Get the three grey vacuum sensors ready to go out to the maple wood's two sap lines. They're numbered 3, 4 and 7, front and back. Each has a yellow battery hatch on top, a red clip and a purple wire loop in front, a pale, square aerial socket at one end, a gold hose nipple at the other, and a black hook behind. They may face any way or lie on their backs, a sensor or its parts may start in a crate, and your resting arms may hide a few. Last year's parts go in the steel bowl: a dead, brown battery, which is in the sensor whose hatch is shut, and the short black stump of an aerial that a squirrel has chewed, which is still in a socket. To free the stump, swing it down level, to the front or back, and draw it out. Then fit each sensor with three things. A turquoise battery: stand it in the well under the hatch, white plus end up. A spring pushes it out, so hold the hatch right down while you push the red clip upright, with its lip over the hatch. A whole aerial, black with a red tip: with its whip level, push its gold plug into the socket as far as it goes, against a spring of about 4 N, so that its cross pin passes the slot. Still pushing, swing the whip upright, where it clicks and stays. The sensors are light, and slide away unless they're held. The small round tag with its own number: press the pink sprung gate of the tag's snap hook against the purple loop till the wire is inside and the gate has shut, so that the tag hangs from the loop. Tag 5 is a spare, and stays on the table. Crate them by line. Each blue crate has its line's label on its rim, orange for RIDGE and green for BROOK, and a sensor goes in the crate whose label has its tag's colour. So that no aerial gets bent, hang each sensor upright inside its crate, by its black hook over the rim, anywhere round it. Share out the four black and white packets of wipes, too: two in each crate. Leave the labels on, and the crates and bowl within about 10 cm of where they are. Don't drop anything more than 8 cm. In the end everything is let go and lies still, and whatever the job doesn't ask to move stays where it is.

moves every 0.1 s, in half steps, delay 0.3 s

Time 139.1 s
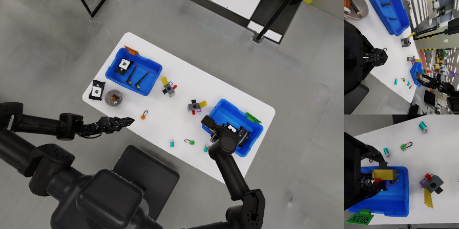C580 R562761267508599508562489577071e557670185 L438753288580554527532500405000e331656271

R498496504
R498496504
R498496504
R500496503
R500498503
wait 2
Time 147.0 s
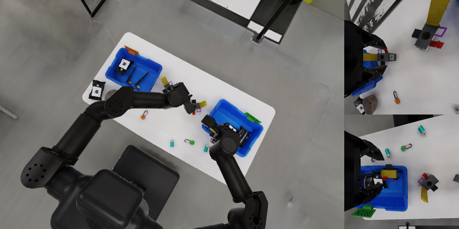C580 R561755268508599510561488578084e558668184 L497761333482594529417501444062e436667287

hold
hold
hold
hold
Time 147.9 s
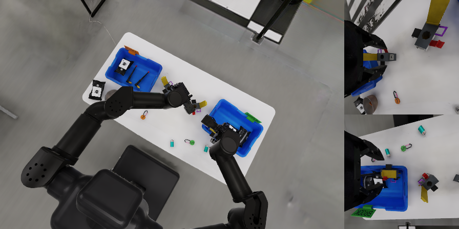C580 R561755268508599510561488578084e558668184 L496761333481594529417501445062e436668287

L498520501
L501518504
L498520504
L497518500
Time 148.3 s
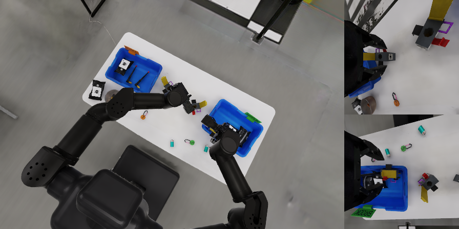C580 R561755268508599510561488578084e558668184 L495765334481594528417500444062e436671286

L500514497
L502512499
L502514496
L500514497
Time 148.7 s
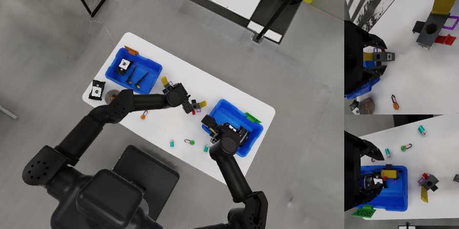C580 R561755268508599510561488578084e558668184 L495768335481594529417501444062e437674284

L502508496498500501460
L502504496498498501460e500512493
L505502496499498498460
L505502496498500501461
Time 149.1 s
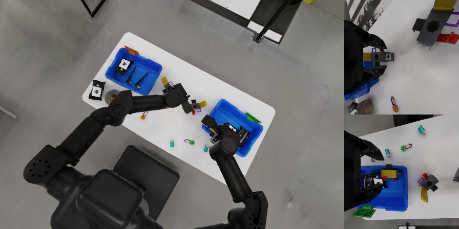C580 R561755268508599510561488578084e558668184 L494771335481594529417501445057e436678282

L504502495498500501461
L504502495498500501461
L503502498
hold
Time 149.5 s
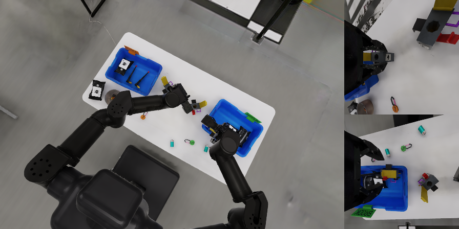C580 R561755268508599510561488578084e558668184 L494771335481594529417501444040e436680282

Le502494503
Le502492503
L500470497500504500490
L500440497
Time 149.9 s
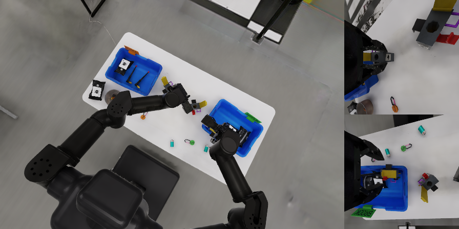C580 R561755268508599510561488578084e558668184 L495771335481594529417501444040e435680282

L500442507503520498490
L498464504503536498490
L489484496502540499490
L492484496503538498490
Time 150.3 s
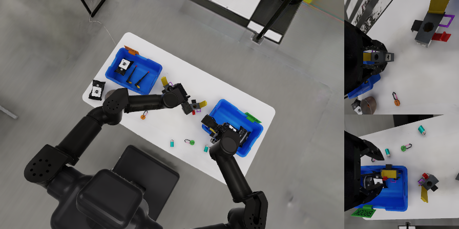C580 R561755268508599510561488578084e558668184 L494765333482594528414499448040e431678286

L493482498503538498490
L493482498503540500490
L492482499503540500490
L492484499503538498490
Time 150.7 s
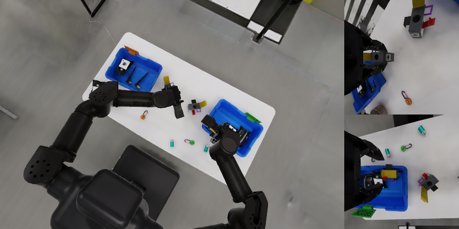C580 R561755268508599510561488578084e558668184 L492763330491594532403500474040e419675294

L490484497503538498490
L491484494503538498490
L492484496503538498490e463488510
L490486497503538500490e467488510
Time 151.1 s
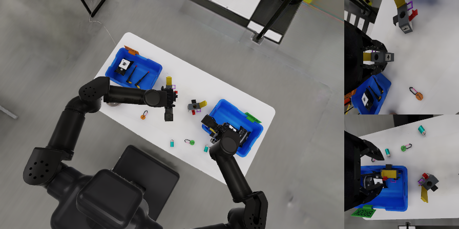C580 R561755268508599510561488578084e558668184 L490761327501595533400500504040e410672298

L492488496502538499490
L493486498503538498490
L490486500503538498490
L490486497503538498490
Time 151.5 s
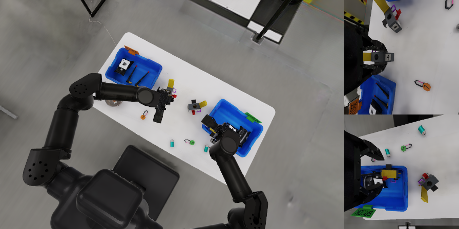C580 R561755268508599510561488578084e558668184 L488761324511595530405500532040e403669300

L492486499504538499490
L490488497503538500490
L490488497503538498490
L490488500503538498490
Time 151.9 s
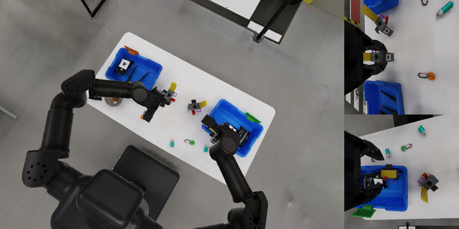C580 R561755268508599510561488578084e558668184 L486760321520595526419501558040e398665302

L490488497503538500490
L493486498504538499490
L492488496503538498490e484488502
L489490496503538498490e484490502
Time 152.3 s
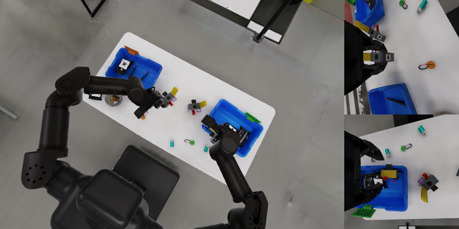C580 R561755268508599510561488578084e558668184 L483759317527595519439501580040e395661303

L493490498503534498490
L496490498502530499490
L497490502502524499490
L495490504503524498490
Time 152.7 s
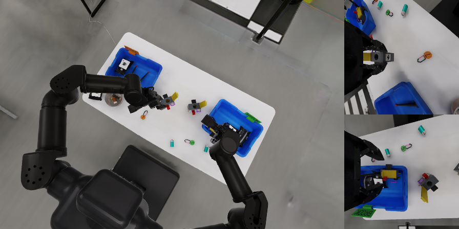C580 R561755268508599510561488578084e558668184 L480759314531594510464501593040e393658303

L494490499503526498490
L494492499504524499490
L499492506504512499490
L502492509
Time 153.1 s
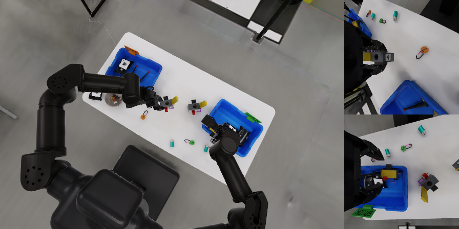C580 R561755268508599510561488578084e558668184 L479759312533594503484502599040e392656304

L504492509
L504492509
L504492509
L504492509
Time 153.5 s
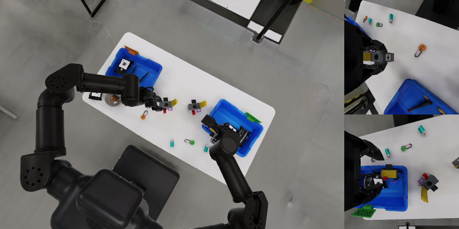C580 R561755268508599510561488578084e558668184 L478758311533594502492501600040e392654304

L503494508
L504496505
L502496503
L502498503
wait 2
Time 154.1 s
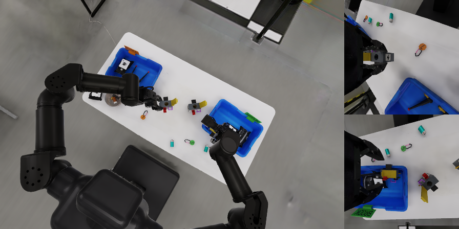C580 R561755268508599510561488578084e558668184 L478758312533594502492500600040e392654304

hold
L495500494500518500490
L490500487500534500490
L485502484498538501490
L482502483498538501490
L482502483501538502490
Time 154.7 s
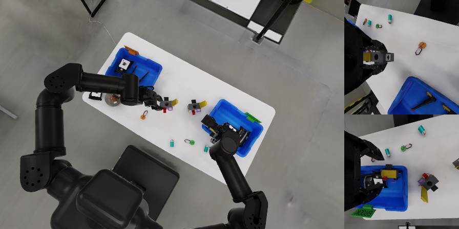C580 R561755268508599510561488578084e558668184 L478757312534594500501500600040e391653304

L482504483501538502490
L484504482500540500490
L481504484500538500490
L481504484500538503490
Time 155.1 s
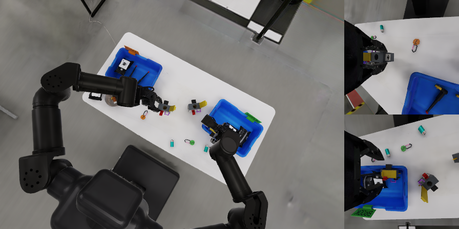C580 R561755268508599510561488578084e558668184 L476757308532594490529500596040e390650304

L482504483500538503490
L484504485500538500490
L482506486500538500490
L482506489501538502490
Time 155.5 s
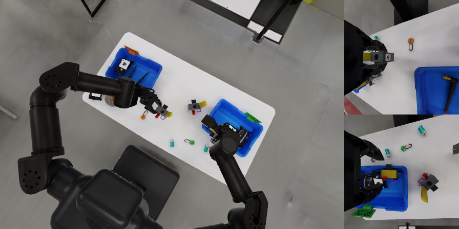C580 R561755268508599510561488578084e558668184 L473757305528594480556501583040e389648304

L482506489501538502490
L483504488500538503490e503510500
L482506486500538503490e503512500
L488506484500538500490
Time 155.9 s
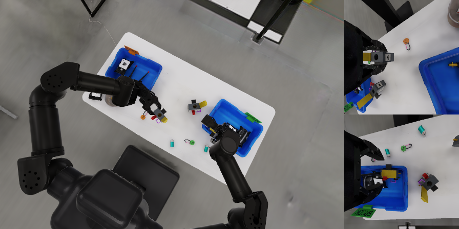C580 R561755268508599510561488578084e558668184 L470758302522594473578500563040e389647304

L484508485498538501490
L481510484498538501490
L482510486500536503490
L484510485500538503490
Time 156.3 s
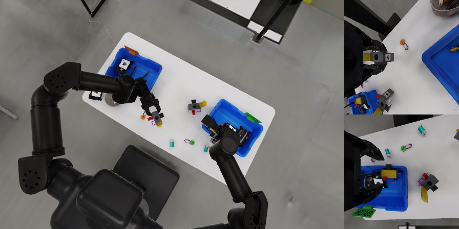C580 R561755268508599510561488578084e558668184 L468758299513594469593500538040e391649304

L484510485500538500490
L482512486501538502490
L482510486500538503490
L484510485498538501490
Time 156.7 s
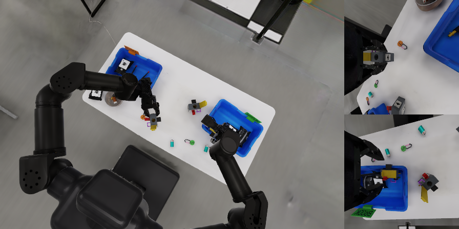C580 R561755268508599510561488578084e558668184 L465759296503594466600500509040e395650304

L483512488500538503490
L485512486500534503490e541496494
L489512488500530500490e539492496
L486508498501524502490
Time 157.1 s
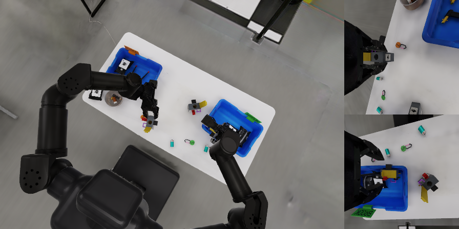C580 R561755268508599510561488578084e558668184 L462760293493594467598500480040e400651303

L488508497501524502490
L490510493501526502490
L492512489498524501490e537496492
L497508492498512501490e525492494
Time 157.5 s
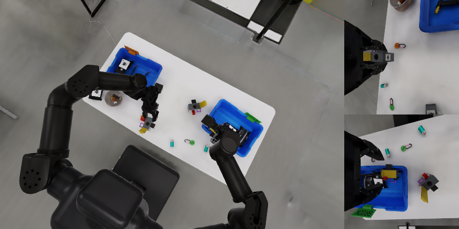C580 R561755268508599510561488578084e558668184 L460761291486594469591500459040e407651302

L494502505
L495502504
L497502502
L496502501
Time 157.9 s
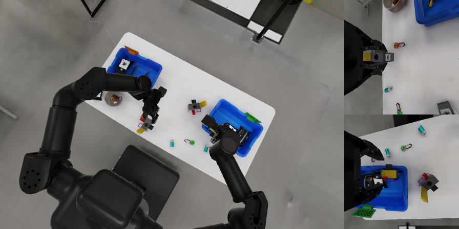C580 R561755268508599510561488578084e558668184 L459763289482594471585500448040e412650301

L496502501
hold
hold
hold
L500512500
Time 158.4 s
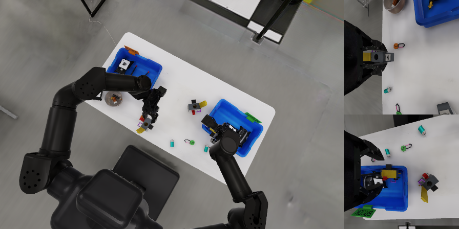C580 R561755268508599510561488578084e558668184 L459763290482594471585501448040e412651301

L500522500
L499524498500498500490
L499520498
L499518498e521494494
L499514498e522490493
L498510504
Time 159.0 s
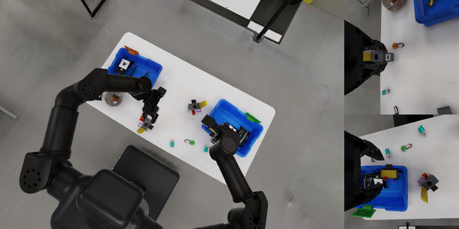C580 R561755268508599510561488578084e558668184 L459766290482594471586501449040e413652301

L501512504
L500514500
L499508498500500500514
L500502497500500500514e509494498
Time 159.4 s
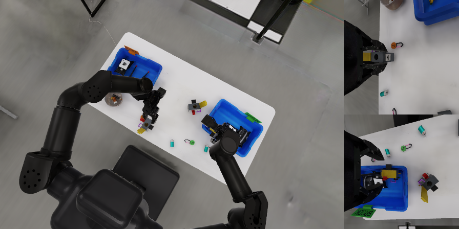C580 R561755268508599510561488578084e558668184 L459769290482594471586501449040e415652300

L500500497500500500512e509494498
L498500501501500502506
hold
hold
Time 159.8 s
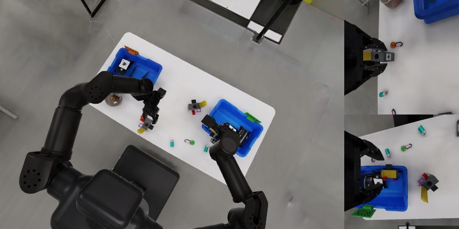C580 R561755268508599510561488578084e558668184 L459770290482594471586501449049e416653300

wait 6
R476500511500514503500 L501490502
R451500524499530506500 L502478503
R434500532499534506500 L506454508
R438500527499534506500 L507436510
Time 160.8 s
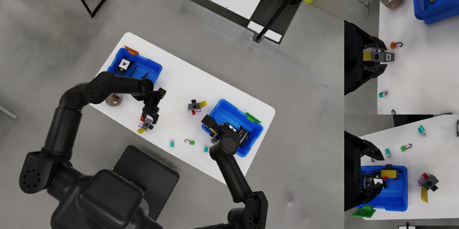C580 R560755268508599509565488575084e557669187 L459770290481594472586502449053e417651300

R437502522499534506500 L506458508
R436502518499536506500 L502486503
R433506511499536506500
R441502504501538502500e494446552
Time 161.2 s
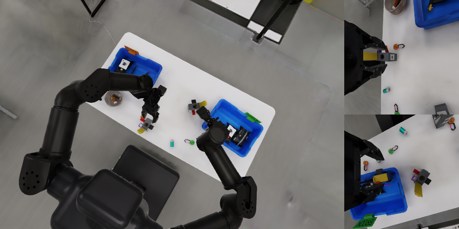C580 R549755273506600507580491559084e553673196 L460762291481594472586502449053e416647300

R442502486500546500500e495464534
R426504471500554503500e494494515 Le508492497
R441506452498562504500e508500484 Le508490497
R462510436498568507500
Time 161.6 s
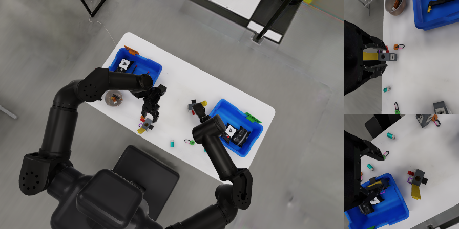C580 R539758274504600505590494544084e549674203 L460761291481594472586502449053e415646300

R494516422495574506500e532498433
R518522414493576508500e539488418
R551530412490574503460e537488417
R563536420490560500460e526494425
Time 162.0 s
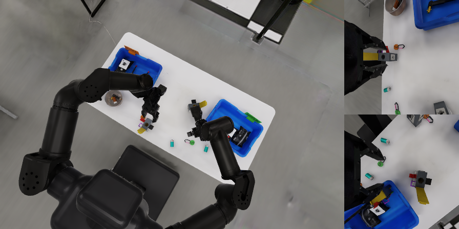C580 R532762270502600506597496525084e550674202 L459761291481594472586502449053e416645300

R533526458494526499468
R518518477498516501486
R525518476498522501500
R531520472496522501500
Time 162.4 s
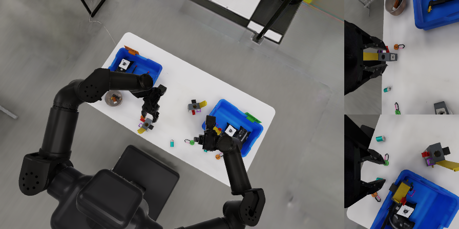C580 R540767256501600501599499483053e556673188 L459761291481594472586502449053e416645300

R516510485498512501500
R515508486498512501500
R516510488498512501500
R518510487499512498500
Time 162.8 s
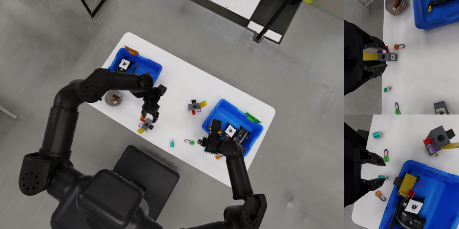C580 R544770252500600499596499471045e556673184 L459761291481594472586502449053e416645300

R513508490500510500500
R510508490498508501500
R511508492498510501500
R513508490500510500500
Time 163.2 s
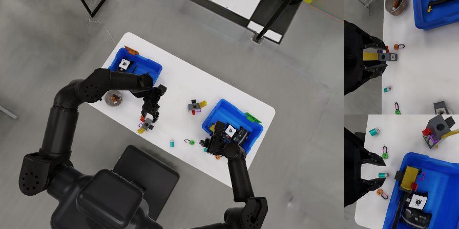C580 R547772250500600499593499464045e557673182 L459761291481594472586502449053e416645300

R513506490500508500500
R505502494
hold
hold
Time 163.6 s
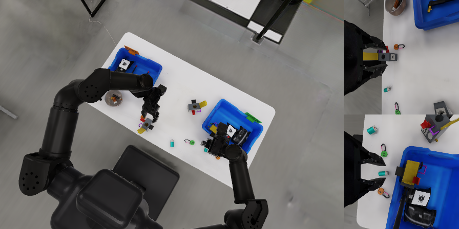C580 R549773248500600498591500458045e557674181 L459761291481594472586502449053e416645300

hold
R502518499500494500500
R503530498500490500500
R499524496498492501500
R499520496498494501500
R500522497500494500500
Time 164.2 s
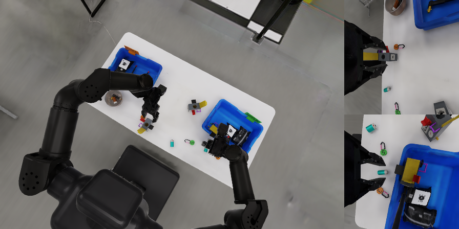C580 R550775248500600499591500460045e557674181 L459761291481594472586502449053e416645300

R499522496499494498500
R501518494497494500500
R499514496
R500512497
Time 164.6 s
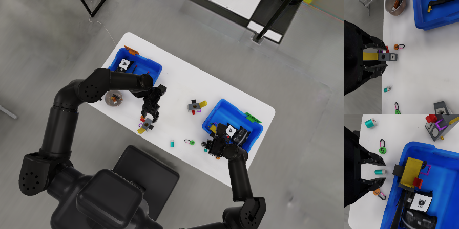C580 R550779248500600499593500464045e556676183 L459761291481594472586502449053e416645300

R499514498
R499516498
R500510497500498500460
R500504497500498500460
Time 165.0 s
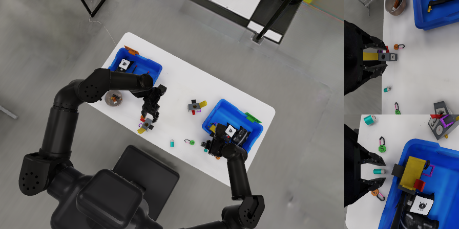C580 R550782248500600498594500466045e555677184 L459761291481594472586502449053e416645300

R499502498500500500465
R500502497500500500479
R500502497500500500479
R500502497500500500479
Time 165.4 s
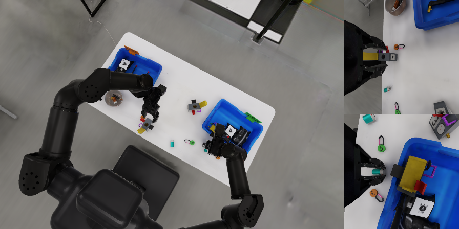C580 R550783248499600499594500466022e555677184 L459761291481594472586502449053e416644300

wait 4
R497470500 L500464500
R493438500501498502490 L500428500
R477438520508488511490 L501418504
R460454530516480518490 L498426501
R466472521511484514490 L497448500
R464474519512484513490 L498446501
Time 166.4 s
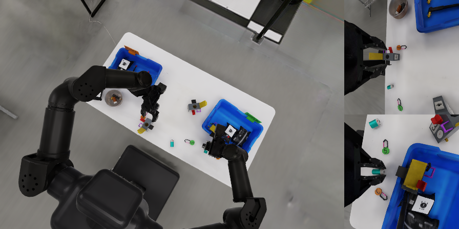C580 R548777247497600499595502468022e556675182 L460752291481594471586502449053e414639300

R452472526516480518490 L496436498
R460476520514484515490 L498446501
R458478521515484514490 L498478501e484494502
R444474525520480520490e507484490 L496498501e491506504
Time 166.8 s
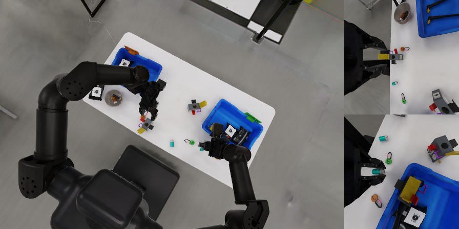C580 R540772251485599507597516482022e557673180 L460739291481594471586502449053e411631299

R434470529524476522490e506484488 L499502496
R439472526523476518490
R434474525524476519490
R432476523524476519490
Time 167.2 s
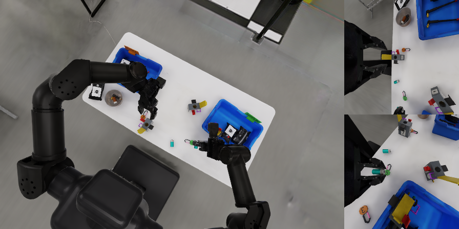C580 R529768255470594516595531498022e558671178 L459734292481594472586502449053e409628299

R434478522526478518490
R434478525527480520490
R433480521526480518490
R434482522528480517490
